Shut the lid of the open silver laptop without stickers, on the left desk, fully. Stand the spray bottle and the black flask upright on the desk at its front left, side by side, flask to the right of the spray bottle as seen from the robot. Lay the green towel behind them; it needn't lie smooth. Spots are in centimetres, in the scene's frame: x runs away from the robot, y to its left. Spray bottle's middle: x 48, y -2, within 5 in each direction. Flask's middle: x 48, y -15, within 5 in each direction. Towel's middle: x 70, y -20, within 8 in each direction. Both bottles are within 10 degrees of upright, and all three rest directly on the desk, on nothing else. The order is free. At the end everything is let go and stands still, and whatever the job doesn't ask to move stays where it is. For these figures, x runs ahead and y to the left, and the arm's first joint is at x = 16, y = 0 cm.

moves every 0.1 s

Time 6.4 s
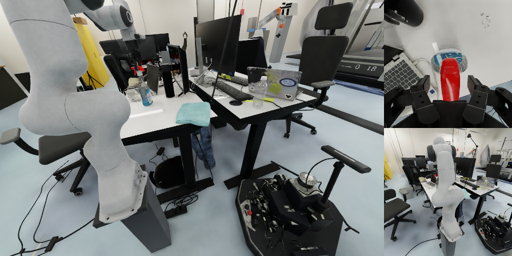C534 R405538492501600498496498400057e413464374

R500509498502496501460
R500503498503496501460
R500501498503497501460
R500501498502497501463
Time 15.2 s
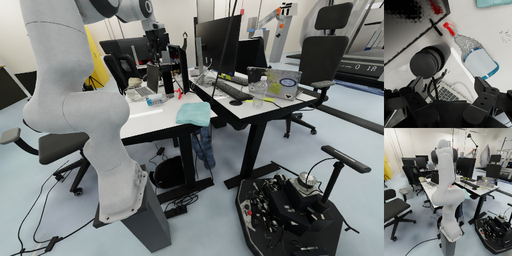C534 R437526508503599511467512406079e420469382

R514500537503508502500
R508500528502506503500
R506499525502505503505
R505499522502505503505
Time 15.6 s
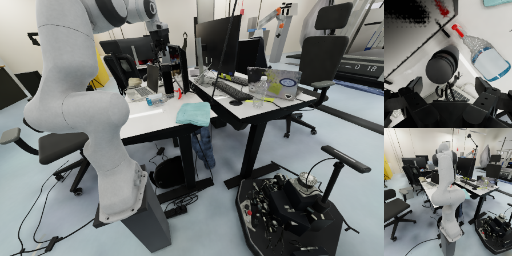C534 R442527516504599513461514409083e421476389

R505498521502505502500
R504499519502504502500
R503499518502504502500
R502500517502504503500
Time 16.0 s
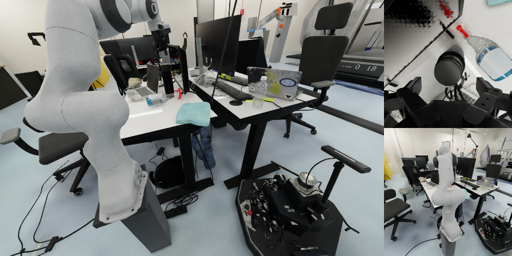C534 R444526519505599514458515411085e422480393

R502499516502503503500
R503499516502503503500
R502499514502503502500
R500500511502502502500
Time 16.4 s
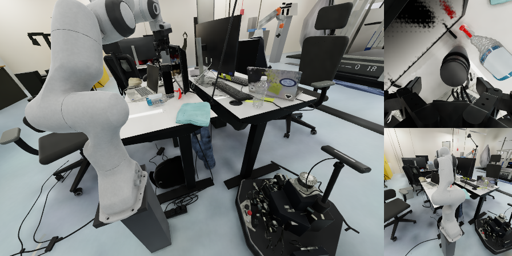C534 R446526522505599515456515411085e424483396

R497500509502502502500
R496500507501501502500
R496499506501501503500
R496499505501501503500
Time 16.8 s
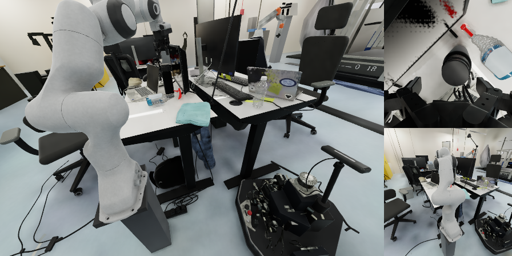C534 R446526523504599515456515412085e424484397

R498500505
R499500503
hold
hold
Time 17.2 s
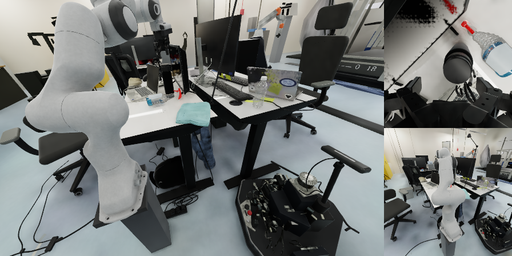C534 R445526524503599516455515412085e424485398

hold
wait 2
R501505498498499496500
R501510496495497492500
R501516494492495487500
